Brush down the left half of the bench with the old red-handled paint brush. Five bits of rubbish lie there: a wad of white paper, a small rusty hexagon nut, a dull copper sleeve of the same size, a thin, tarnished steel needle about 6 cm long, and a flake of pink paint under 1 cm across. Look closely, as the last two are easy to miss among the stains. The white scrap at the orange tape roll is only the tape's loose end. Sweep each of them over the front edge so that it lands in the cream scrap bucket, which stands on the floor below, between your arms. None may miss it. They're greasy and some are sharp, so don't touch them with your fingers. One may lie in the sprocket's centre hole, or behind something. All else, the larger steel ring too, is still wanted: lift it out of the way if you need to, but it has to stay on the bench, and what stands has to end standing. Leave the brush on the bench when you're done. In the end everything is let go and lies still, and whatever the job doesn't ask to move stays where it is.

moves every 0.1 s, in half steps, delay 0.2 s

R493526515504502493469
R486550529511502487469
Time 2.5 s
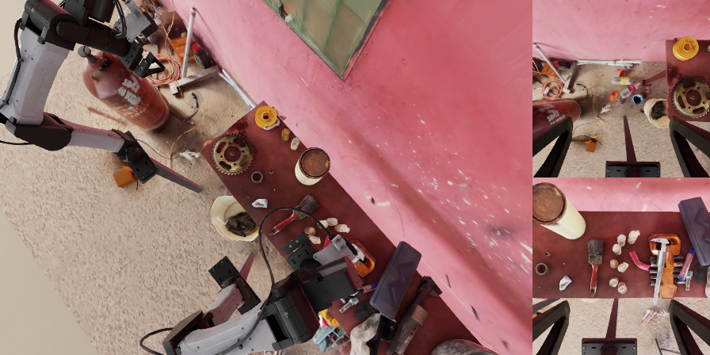C579 R532666233532590529564502424098 L419663370536588531565500424098

R473564535514504484486
R474538521511508485500
R477538520511510485500
R483546526515512482500
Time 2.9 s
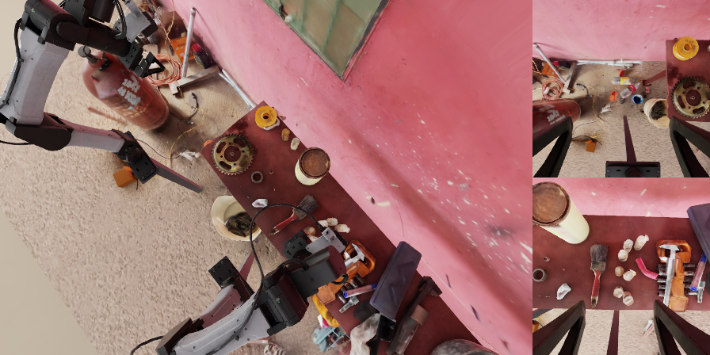C579 R529676239538586535566501425067 L419663370536588531565500424098

R476562528515512482500
R482544517511512487500
R484542516511512487500
R488544523515512482500
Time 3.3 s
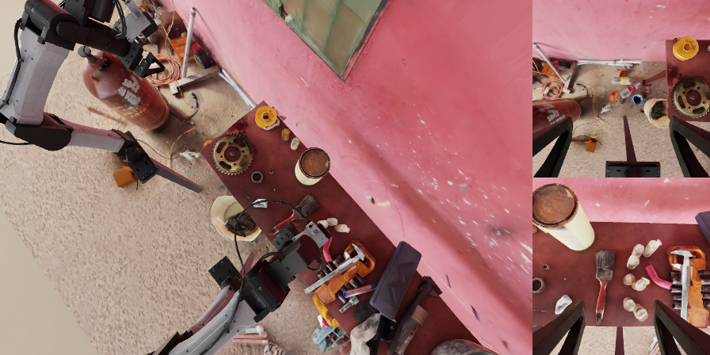C579 R526687245546580540565501424067 L419663370536588531565500424098

R480558527517512480500
R486544516513514485500
R491544514511516485500
R495546522515514480500
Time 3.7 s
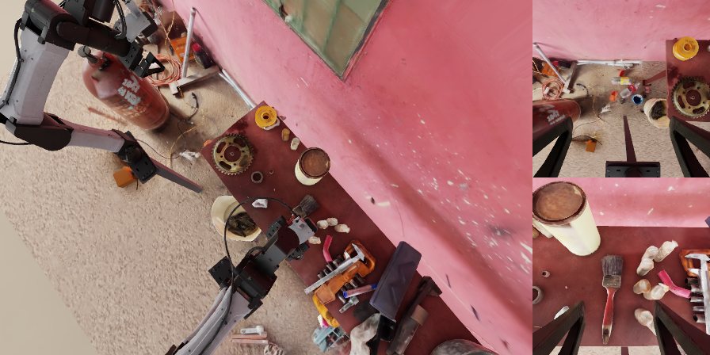C579 R523695250552573545565500424067 L419663370536588531565500424098

R490560524515514480500
R493544508511514487500
R503548505508514490500
R511556510508512490500
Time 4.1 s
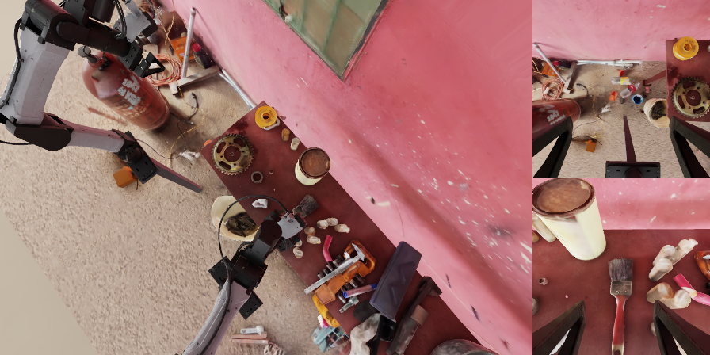C579 R520706256560563549563500422067 L419663370536588531565500424098

R509574511502510494500
R506560502499508497500
R508546501499506497500
R511534504
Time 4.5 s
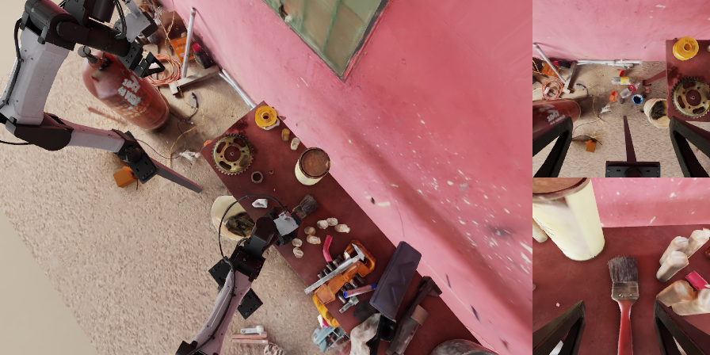C579 R521715258564559549560501420067 L419663370536588531565500424098

R511536504
R511534499
R511526499
R509520499
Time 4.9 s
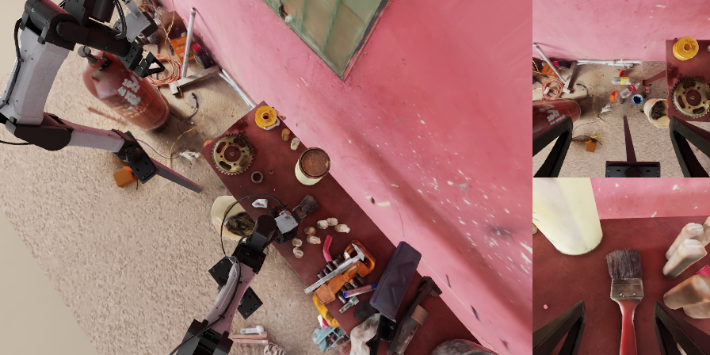C579 R522722260565559549560501420067 L419663370536588531565500424098

R509516499
R509514499
R511514499
R509516499
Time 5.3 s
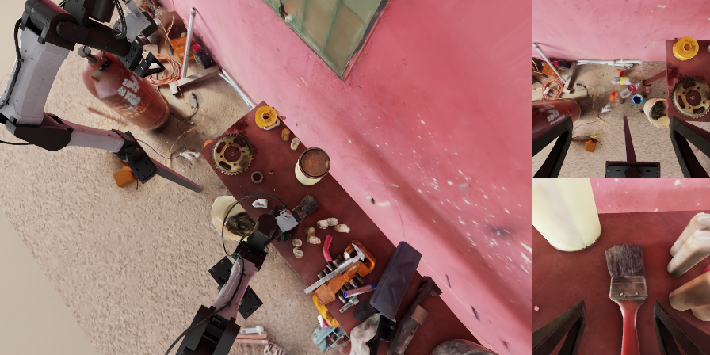C579 R523726260565559548559501419067 L419663370536588531565500424098

R507512498
R505506497
R504498499
R504496501
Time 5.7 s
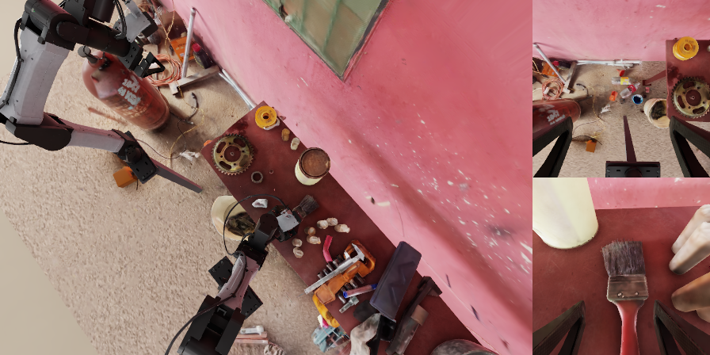C579 R524729260565559547559500419067 L419663370536588531565500424098

R504496501
R504498499
hold
hold
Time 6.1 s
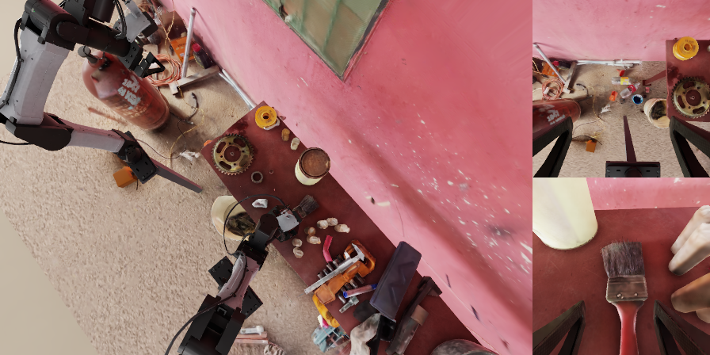C579 R524729260566558548559500419067 L419663370536588531565500424098

hold
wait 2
R513508506500500500495
R522516511500500500495
R525522515
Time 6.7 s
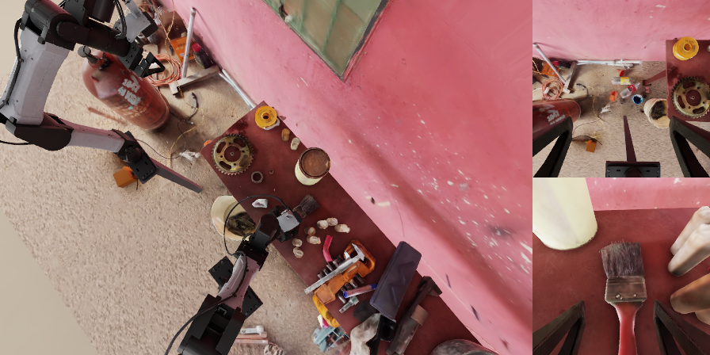C579 R525729260566558548559500419066 L419663370536588531565500424098

R523514518
R522504522
R523494525505496497500
R523488527507496498500
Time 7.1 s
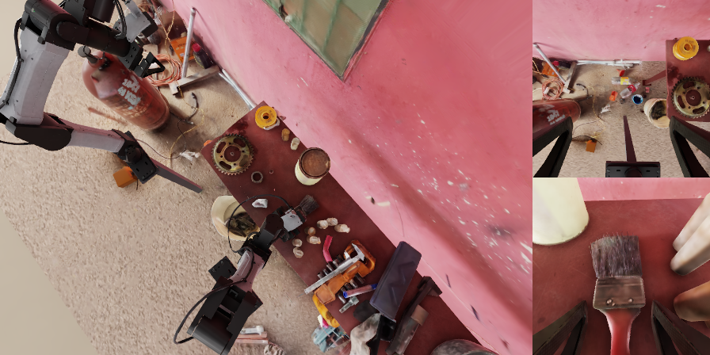C579 R527734260565560546558499419063 L419663370536588531565500424098

R523490527505496497500
R522490528505496497500
R521492526
R514492522
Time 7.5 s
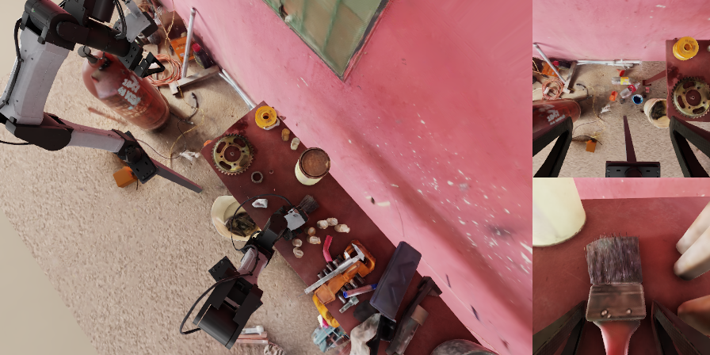C579 R530736261565560547559500419063 L419663370536588531565500424098

R509492518
R508490515
R508490515
R508490515
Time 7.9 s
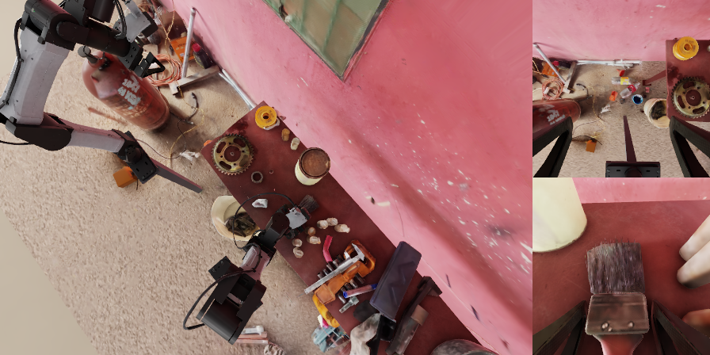C579 R531736262565559548559500419063 L419663370536588531565500424098

R506490513
R504494508
R503496503
hold
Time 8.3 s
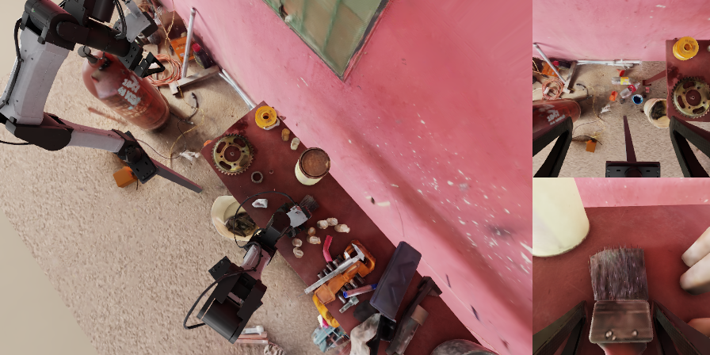C579 R532735264565559549560500420063 L419663370536588531565500424098

hold
hold
hold
R500500500500502500460
R500500500500502500460
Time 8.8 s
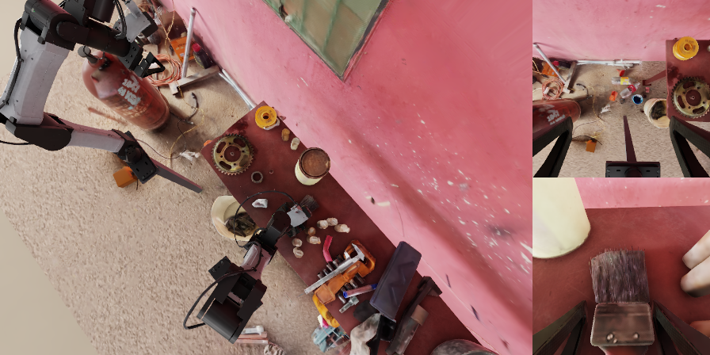C579 R532735264565559549560501420063 L419663370536588531565500424098

R500500500500502500460
R500500500501502498460
R500498500501502498460
hold
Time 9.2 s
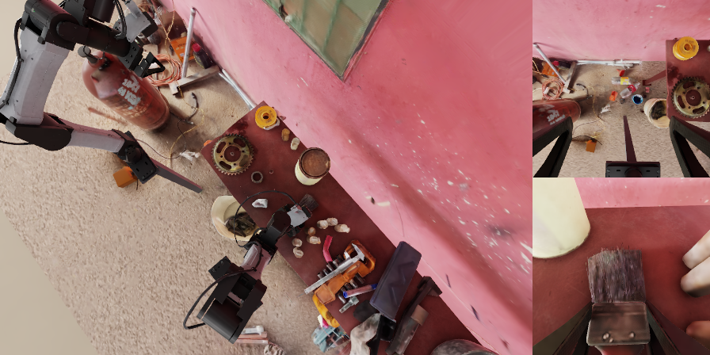C579 R532735264565559549560500420047 L419663370536588531565500424098

hold
hold
hold
R490466505499502504490
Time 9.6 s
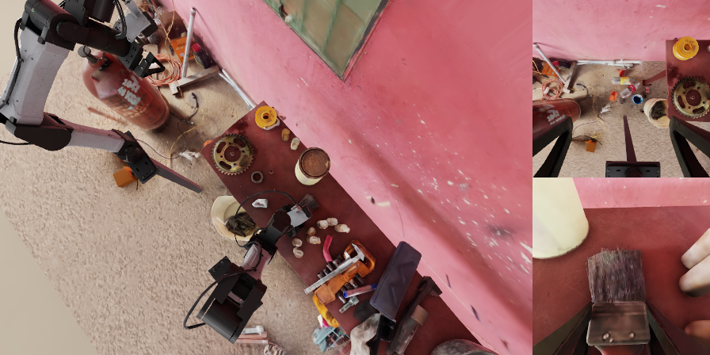C579 R532735264565559548559500420047 L419663370536588531565500424098

R482434511497502508490
R458426518493506515490
R450428530494512519490
R444436534492516523490
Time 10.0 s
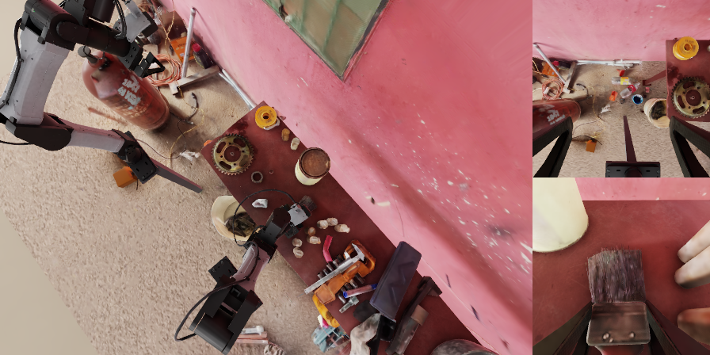C579 R528731263561568541559496419047 L419663370536588531565500424098

R446442530494522523490
R448444531496524526490
R447450533497526528490
R445462532494526532490
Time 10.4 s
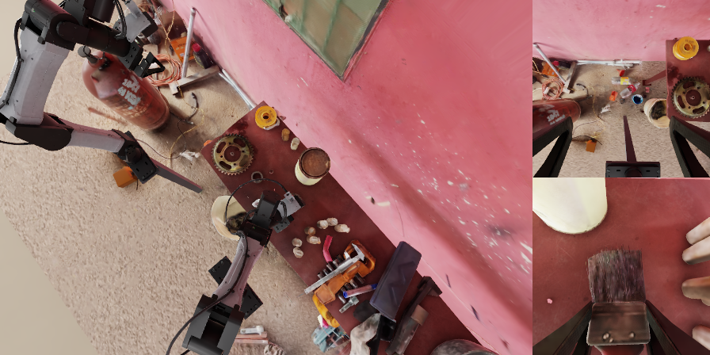C579 R518725266552581529556493418047 L419663370536588531565500424098

R439472530491526533490
R456482525498520525490
R458484526500518525490
R456488517495514528490
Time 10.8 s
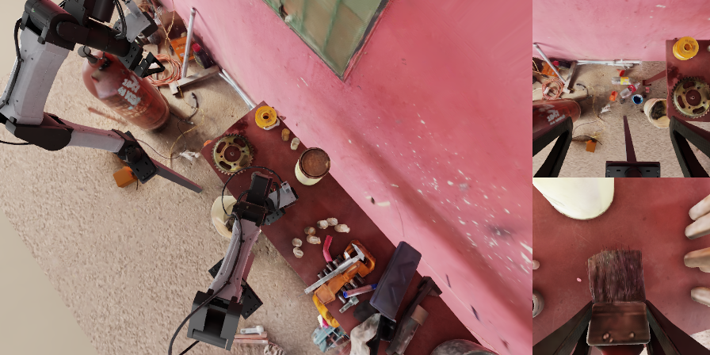C579 R510719269542590515548492412047 L419663370536588531565500424098

R455488521495512528490
R465492518501508522490
R468494515500508519490
R468494508498506518490
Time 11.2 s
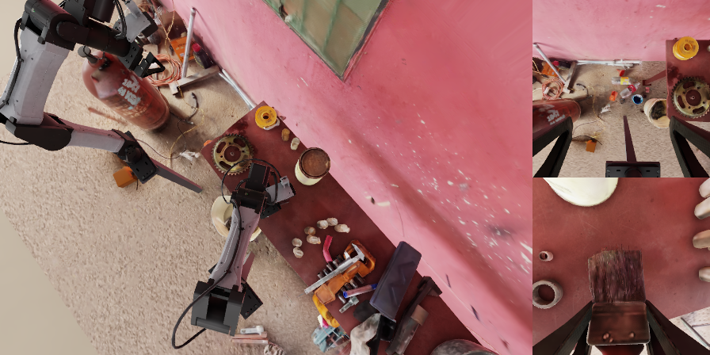C579 R505717272532594508542494409047 L419663370536588531565500424098

R469494511496506518490
R470494509497506516490
R471494511497504516490
R470494509497504516490
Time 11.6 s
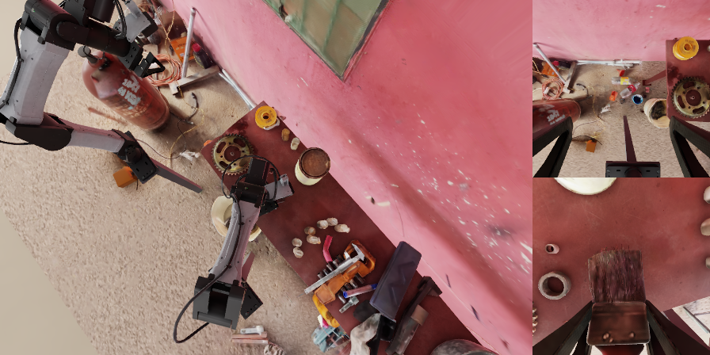C579 R501717273526597505539494408047 L419663370536588531565500424098

R472494508497504516490
R477496505498502512490
R484496505499502508490
R487498502500500506490
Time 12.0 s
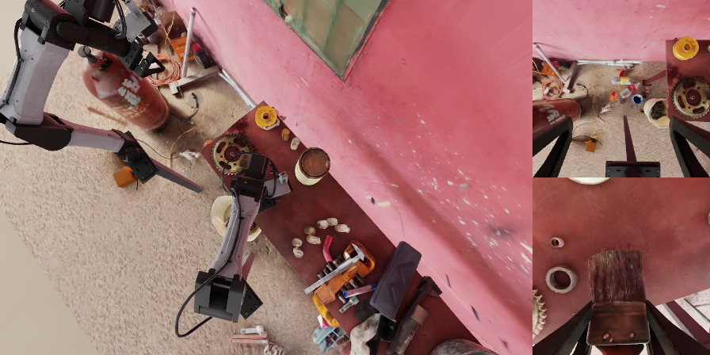C579 R499716274521598503537495407047 L419663370536588531565500424098

R487498500500500506490
R487498500
R488498498
R491498501
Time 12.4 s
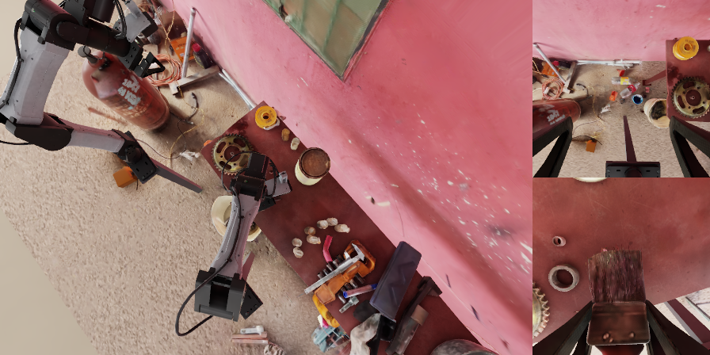C579 R498716274519598503536495407047 L419663370536588531565500424098

R493498502
hold
hold
hold
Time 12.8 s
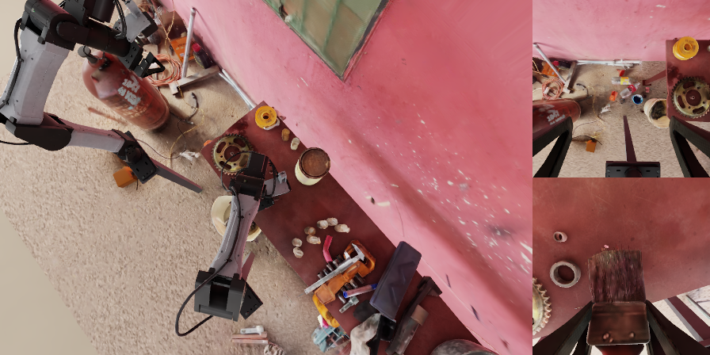C579 R497715275517598503537496407047 L419663370536588531565500424098

hold
R504530495497500501490
R507560492497500503490
R507566485494500504490
R498552474490500505490
R497528476493500502490
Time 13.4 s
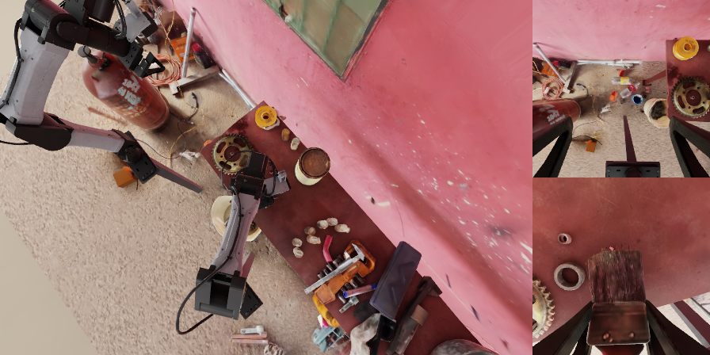C579 R497719276517598504537498407047 L419663370536588531565500424098

R489512477
R478506472
R460504463
R442500458
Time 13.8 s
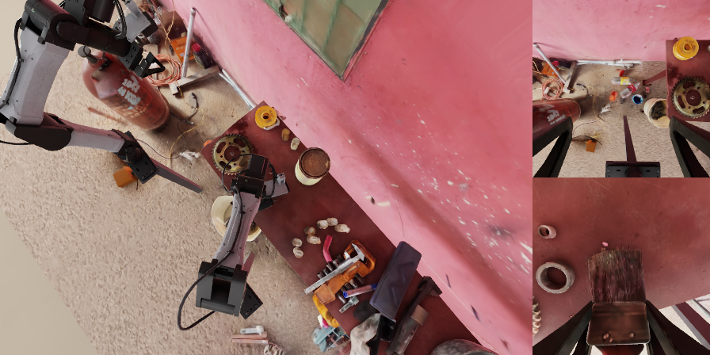C579 R496723274515599501537495407047 L419663370536588531565500424098

R433496454
R434496453
R434500451
R435500449501506498490
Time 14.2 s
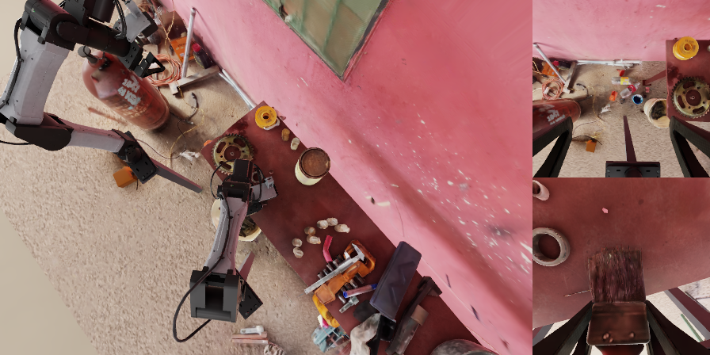C579 R486723270515599501539495408047 L419663370536588531565500424098

R437502449501508498490
R439502450501508498490
R466484461501494498490
R492466472501480498490
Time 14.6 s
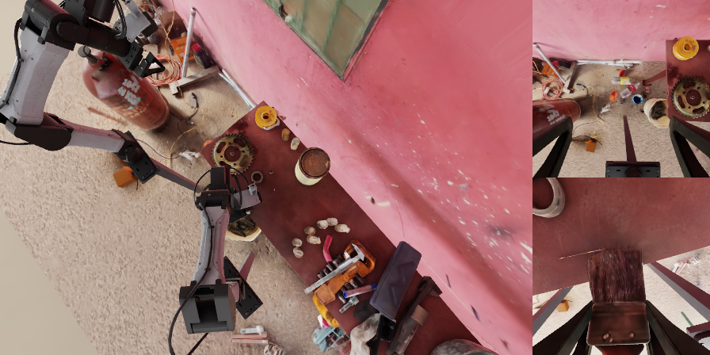C579 R473723265515599502540496409047 L419663370536588531565500424098

R515464511503476497490
R523470552506476494490
R522478554506482494490
R530494554503486491490
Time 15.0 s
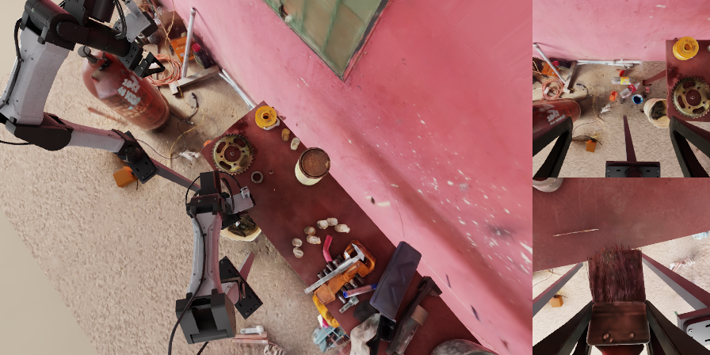C579 R469719263515599502546495412047 L419663370536588531565500424098

R534500562501486490490
R536498569502488488490
R534526558503490491490
R531552546503490491490
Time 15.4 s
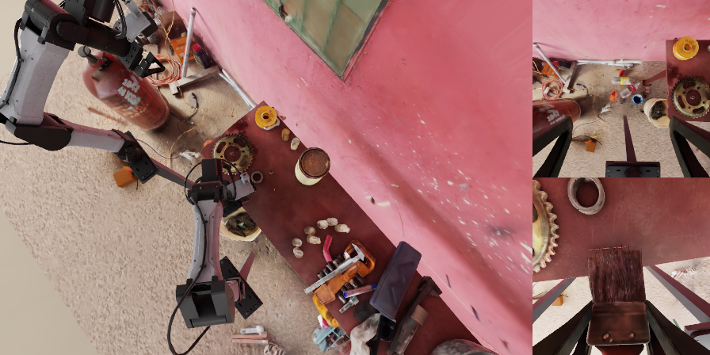C579 R471717273516599505552496415047 L419663370536588531565500424098

R528548524501494492490
R523544501496496492490
R521540488496498492490
R517532480494498494490
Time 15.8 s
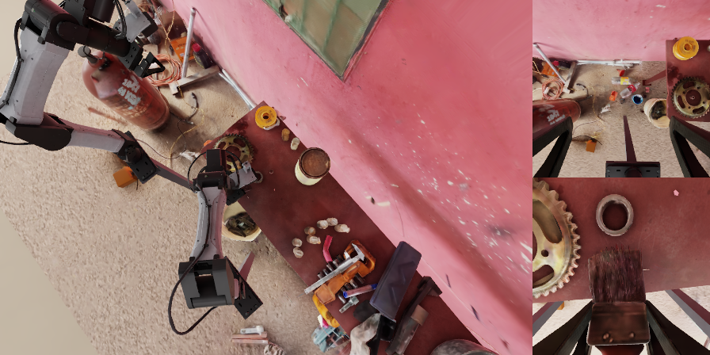C579 R473723282517598509555498417047 L419663370536588531565500424098

R513522475492498493490
R504510474494498494490
R496506467494498494490
R485508457494500494490
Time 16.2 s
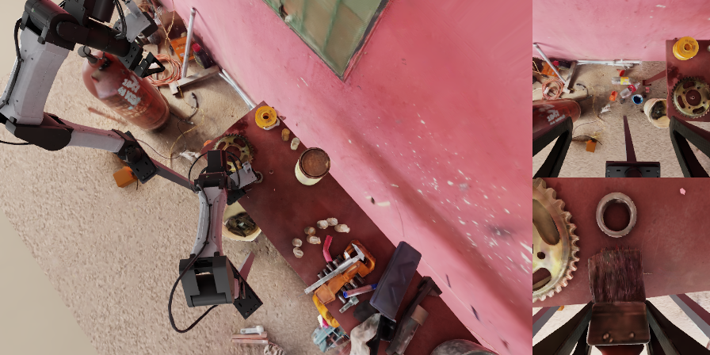C579 R473725282517598510555499417047 L419663370536588531565500424098

R473508449496500494490
R464508444
R464508444
R466508444
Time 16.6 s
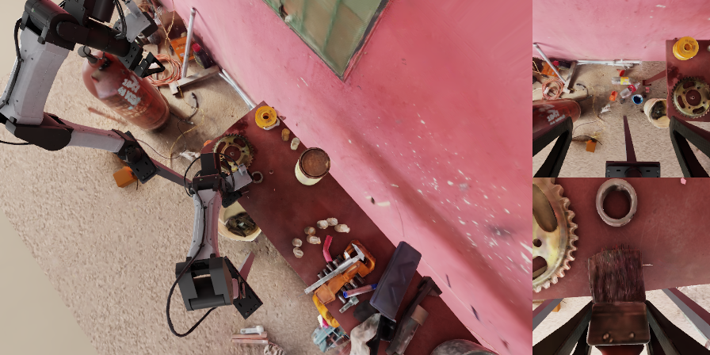C579 R469725280519598510557497418047 L419663370536588531565500424098

R466508444
R464508444
R463508446
R479508455497506501490
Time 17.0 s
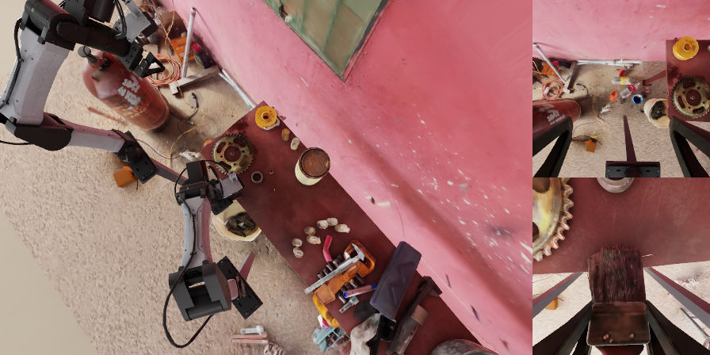C579 R462726274520597510558496418047 L419663370536588531565500424098

R497472463497490501490
R512432470500472500490
R512436483504474501490
R506456502508480503490
